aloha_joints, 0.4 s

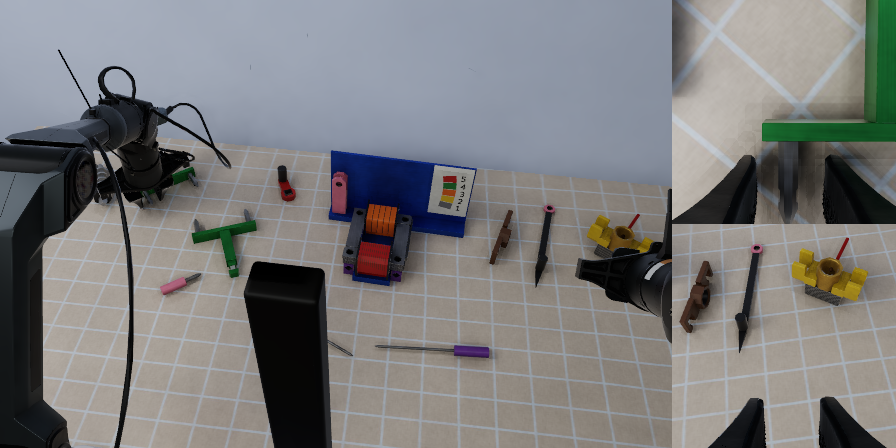R joints -3 59 -36 -4 26 7, 287 -312 210, 71 -6 -70, -9 -100 0, 25. L joints 6 132 -97 11 45 -43, 500 369 17, 24 20 -95, 64 -76 1, 28. Camera -191 -49 766, 67 10 -74, 15 -99 0
[0.113, 2.297, -1.693, 0.193, 0.780, -0.750, 0.28, -0.045, 1.024, -0.626, -0.069, 0.459, 0.114, 0.25]

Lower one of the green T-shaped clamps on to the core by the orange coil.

[0.111, 2.303, -1.697, 0.207, 0.774, -0.759, 0.24, -0.045, 1.024, -0.626, -0.069, 0.459, 0.114, 0.25]
